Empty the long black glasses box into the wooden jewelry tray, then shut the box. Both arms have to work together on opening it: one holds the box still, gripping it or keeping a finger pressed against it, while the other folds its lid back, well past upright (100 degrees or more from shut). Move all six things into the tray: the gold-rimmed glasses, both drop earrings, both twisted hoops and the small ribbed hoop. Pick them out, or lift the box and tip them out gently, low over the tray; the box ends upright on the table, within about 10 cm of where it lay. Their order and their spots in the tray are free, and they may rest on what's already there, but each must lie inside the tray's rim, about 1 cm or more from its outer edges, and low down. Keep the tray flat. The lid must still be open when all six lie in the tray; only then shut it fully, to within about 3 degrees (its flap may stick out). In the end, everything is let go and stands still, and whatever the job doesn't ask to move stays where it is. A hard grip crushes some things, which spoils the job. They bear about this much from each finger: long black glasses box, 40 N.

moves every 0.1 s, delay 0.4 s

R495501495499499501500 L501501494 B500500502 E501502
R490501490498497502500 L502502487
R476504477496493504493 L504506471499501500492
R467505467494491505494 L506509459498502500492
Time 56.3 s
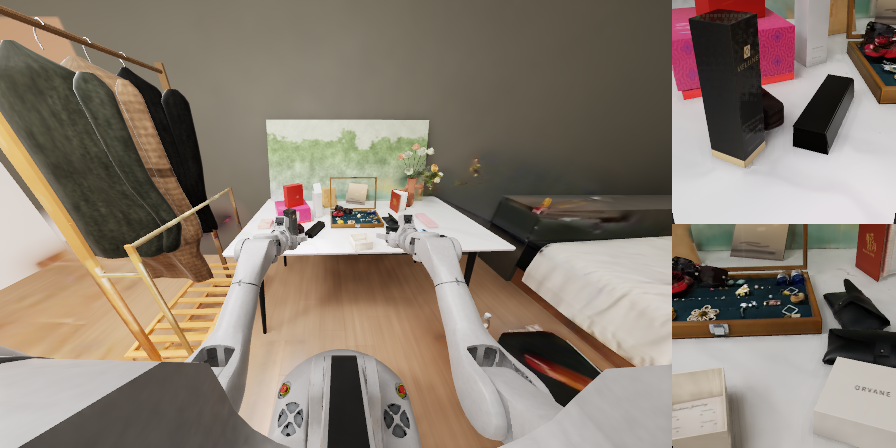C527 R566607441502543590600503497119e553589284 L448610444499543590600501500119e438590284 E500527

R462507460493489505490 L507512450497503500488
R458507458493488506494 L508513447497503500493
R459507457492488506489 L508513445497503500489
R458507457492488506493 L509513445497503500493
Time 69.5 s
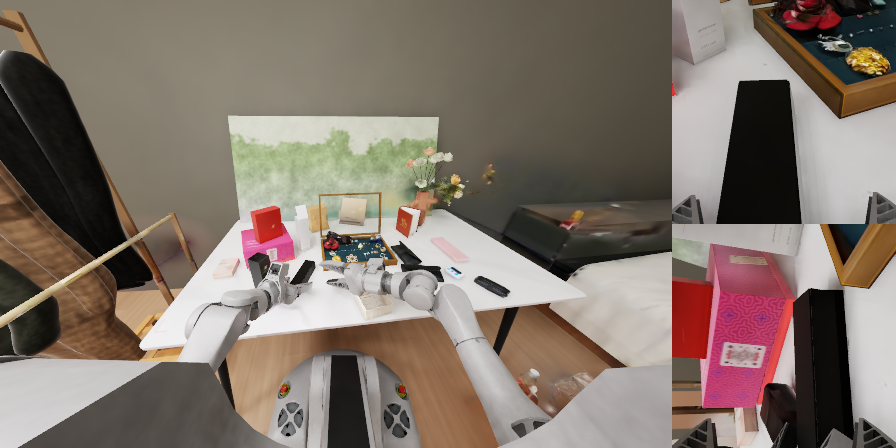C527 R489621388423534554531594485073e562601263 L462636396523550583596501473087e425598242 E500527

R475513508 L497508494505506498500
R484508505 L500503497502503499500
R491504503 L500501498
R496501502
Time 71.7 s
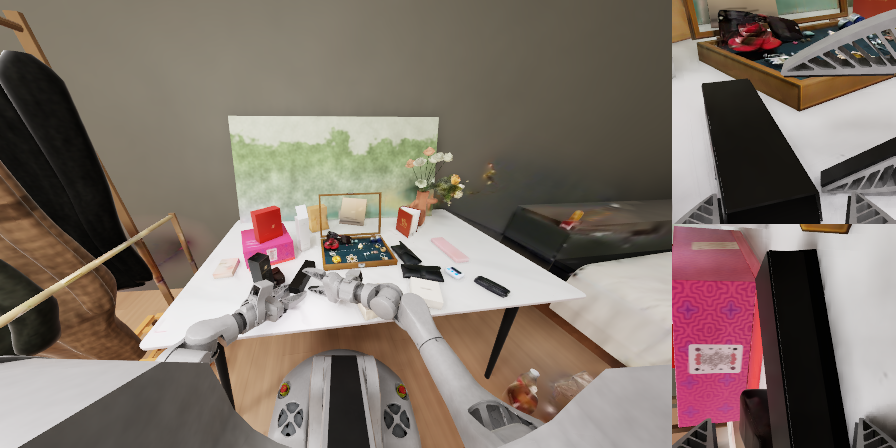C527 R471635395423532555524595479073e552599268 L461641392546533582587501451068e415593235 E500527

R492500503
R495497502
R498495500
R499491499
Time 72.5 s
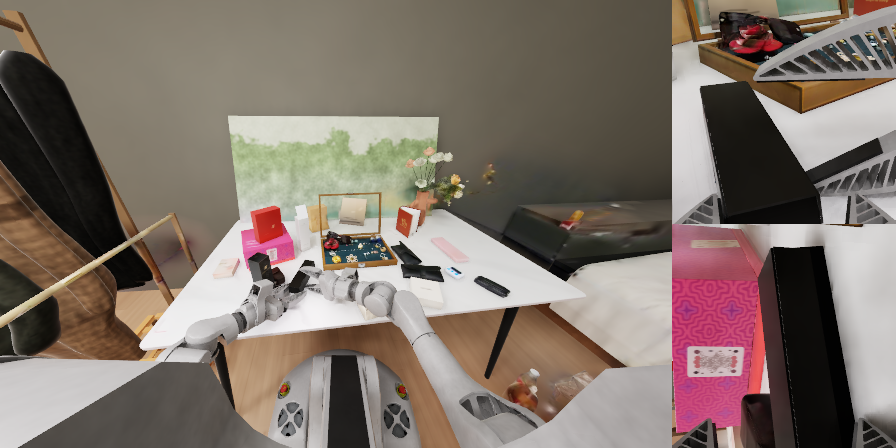C527 R467635397423532556525595479072e550598270 L461641392546533583587501451068e415593236 E500527

R498491498
R498491499
R499490500
R498491500 L499500501500497500495
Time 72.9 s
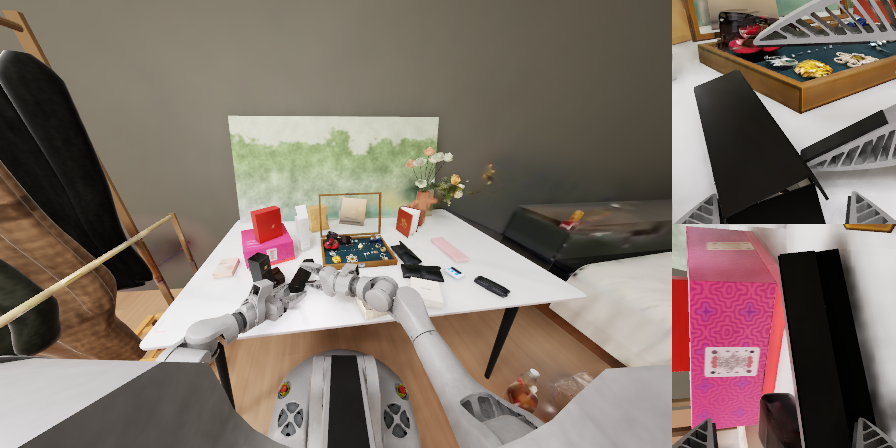C527 R468630397423532556525595479072e549598269 L461641392546533583587501451068e415593236 E500527

R497492500 L498500503500494500495
R498493500 L498501502500494501500
R498494500 L497501502500493501492
R497494501 L495501503500492501495
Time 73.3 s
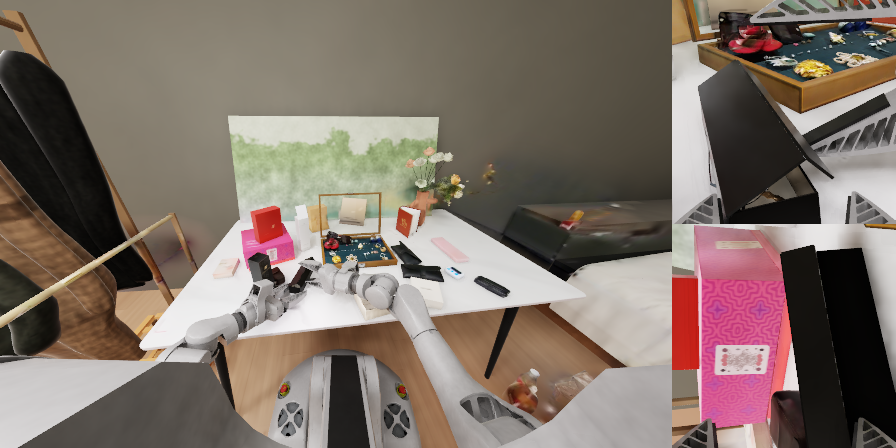C527 R467627397423532556525595479072e549598269 L461641392545533583587501452066e415593235 E500527

R497494501 L497501501500495500492
R498495501 L498501500499498500492
R499496501 L498501500500500501492
R499497501 L498501500500500501492
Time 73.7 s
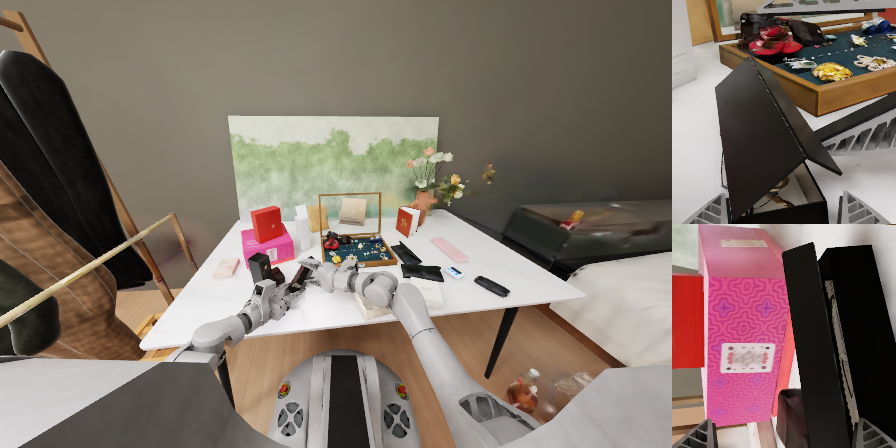C527 R467626397423532555525595479072e548598269 L460641394538533587591502459057e418594233 E500527

R499497501 L497501500500500501495
R499498500 L498501500500499500495
L498501500500499500506
hold
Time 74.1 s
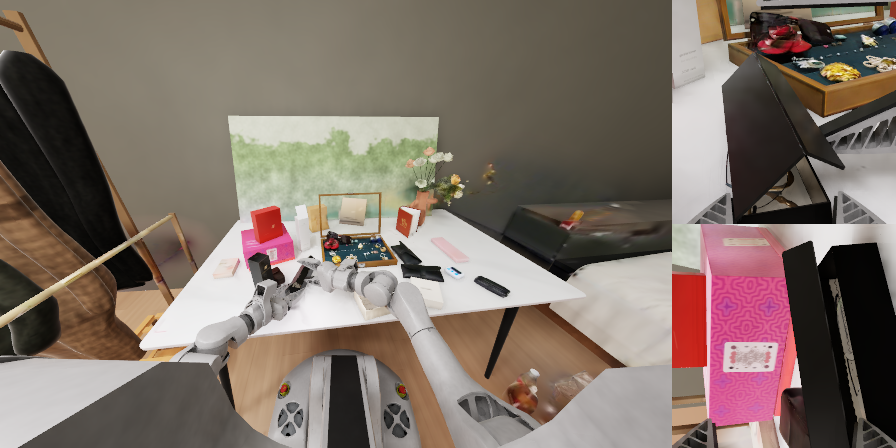C527 R466625397423532555525595479072e548598269 L460641394536533587592501462053e420595233 E500527

hold
hold
R497497502
R494495503
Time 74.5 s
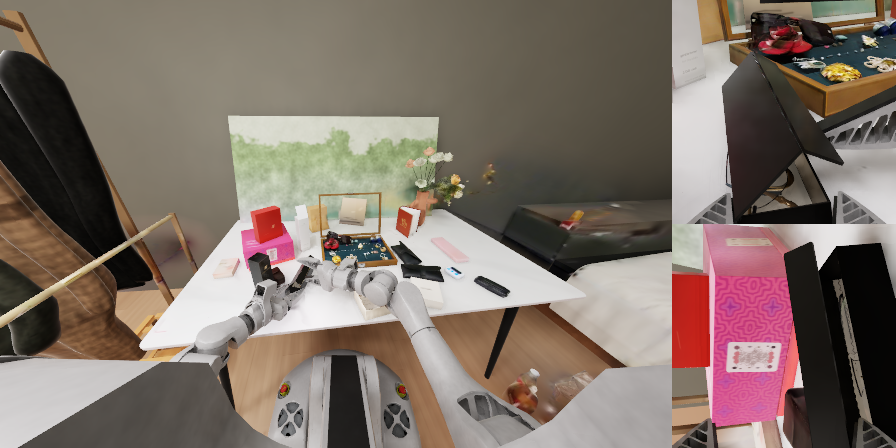C527 R466624397423532555524595479072e548598269 L460641394536533587592501462053e420595232 E500527

R489492506
R487492508
R486492510
R486494511
R486496511
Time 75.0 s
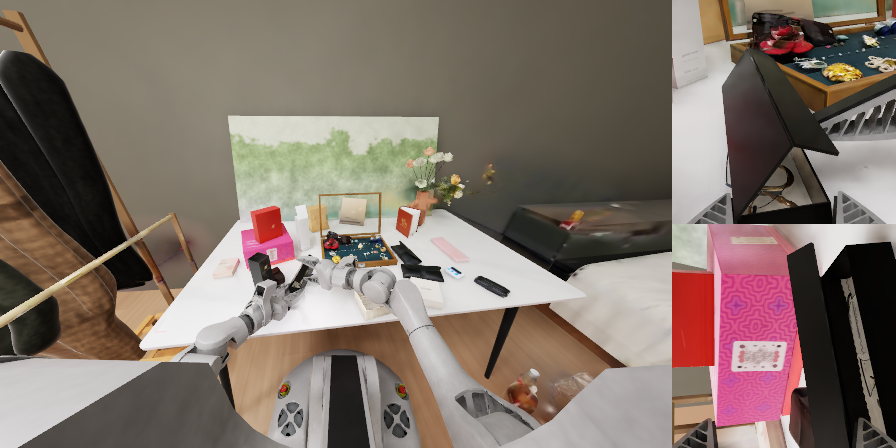C527 R464623398423532555524595479072e547597270 L459641394536533588593501462053e420595232 E500527

R486498512
R487499511
R488499510
R491500507e503498508
